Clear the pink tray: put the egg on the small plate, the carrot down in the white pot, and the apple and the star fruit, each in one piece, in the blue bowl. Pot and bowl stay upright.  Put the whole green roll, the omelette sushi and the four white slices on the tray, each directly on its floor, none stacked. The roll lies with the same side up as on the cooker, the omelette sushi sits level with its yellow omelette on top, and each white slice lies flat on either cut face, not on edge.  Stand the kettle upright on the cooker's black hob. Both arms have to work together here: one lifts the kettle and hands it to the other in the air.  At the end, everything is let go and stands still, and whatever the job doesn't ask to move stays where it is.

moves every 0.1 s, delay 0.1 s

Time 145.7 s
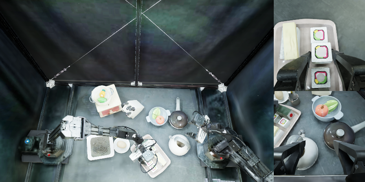C564 R578778325434570527456494410060 L525803281541574446421499439036

L500508501
L500504501
hold
hold
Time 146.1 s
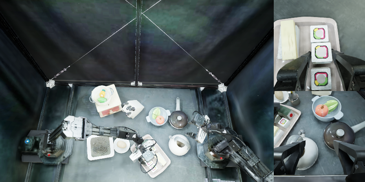C564 R578778325434570527456494410060 L525805281541574446421499438036

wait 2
R500500500500500500489 L499500500500500500514
R500500499500500500489 L500500500500500500509
R500500500500500500493 L500500500500500500507
R500499500
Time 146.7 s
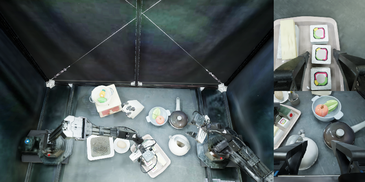C564 R578778325434570528456494410050 L525805281541574446421499438045

hold
hold
R501494490500501496500 L500484500
R502489480499503493500 L500470500
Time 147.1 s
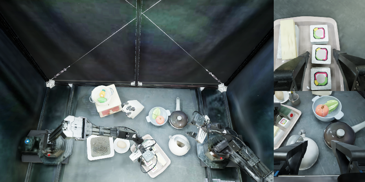C564 R579778324435571528454493411050 L525805281541574446421499438045

R498486480501498494500 L502466500
R500489480503496492500 L500462503505506496500
R503491489503501494500 L500472503505505496500
R502493480503499492500 L497468504508508494500
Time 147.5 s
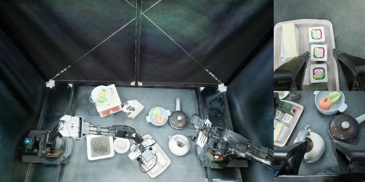C564 R579776316442577526451492413050 L523798282538576447419500441045

R501493486504500494500 L499475503506506495500
R500495478503500491500 L494477504507508495500
R501497473502502489500 L491480506508509495500
R502499465501502488500 L487479508509511494500
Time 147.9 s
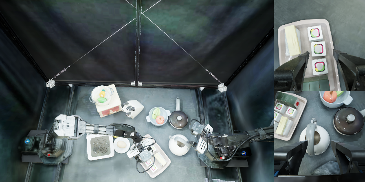C564 R580775308450583526448496415050 L521793284537578450415507448045

R501498478502500492500 L481480511512513494500
R499497494503501497500 L477481514514515494500
R498496503 L474482515515515494500
R497496503 L473484516515516494500
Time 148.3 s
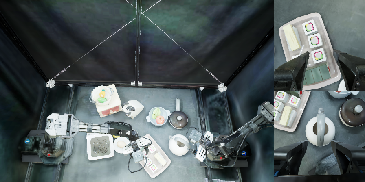C564 R581776300458587526448500415050 L515788287534583456408519466045

R497497502 L473485516515516495500
R497497502 L472486517515516495500
R498498502 L472487516515516495500
L472488516515516494500
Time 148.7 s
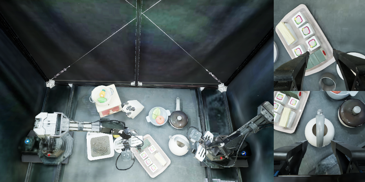C564 R581775301458586527447501415050 L505784293531588465405530490045

L482492511510510496500
L484493510509509497500
L483494510509509497500
L483494511509509497500
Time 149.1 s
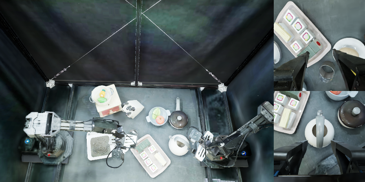C564 R580775301458586528447501415050 L498781297531591473407534509045

L489496507506505498500
L491497506505504499500
L491497505505505499500
L491497505505505498500
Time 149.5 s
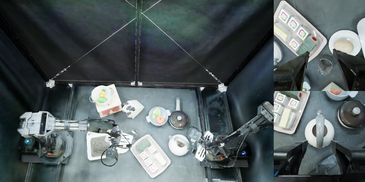C564 R580775301458586528447501415050 L494779300531592477409536519045

L492497505504504498500
L492498505504504499500
L493498505504504499500
L493498505504504499500
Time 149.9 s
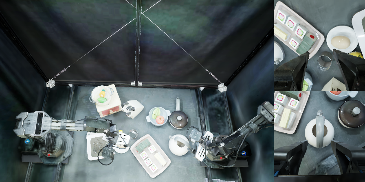C564 R580775301458586528447501415050 L491778301532593480411537526045

L495499503503502499500
L497500502
hold
hold
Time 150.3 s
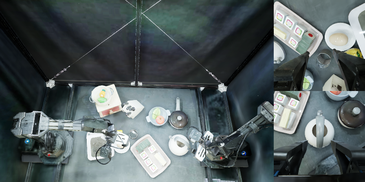C564 R580775301458586528447501415050 L490778302533593482412537530045

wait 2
R496508502
R493514504
R494519507500502499500
R496518507
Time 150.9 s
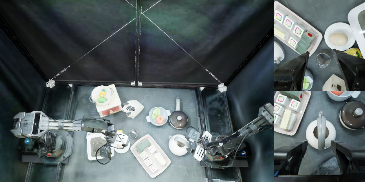C564 R578777301457586527447500415050 L490778302533593482412537530045

R497516506
R498514505
R499513504501501499500
R500512504
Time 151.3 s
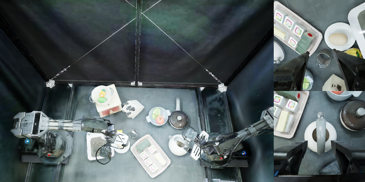C564 R576781303457586528446500416050 L490778302533593482412537530045

R499512504
R499512504
R501509504
R502506502
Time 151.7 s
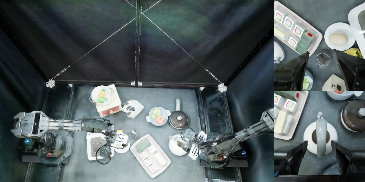C564 R575784304457586528445500416050 L490778303533593482412537530045

R503505502
R503504502
R503504502
R503504502
R503503501
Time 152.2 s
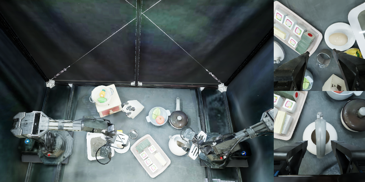C564 R575784304458586529445501417050 L490778303533593482412537530045

R501501500
R500501500
hold
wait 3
R500499500500501500460 L500500500500500501505
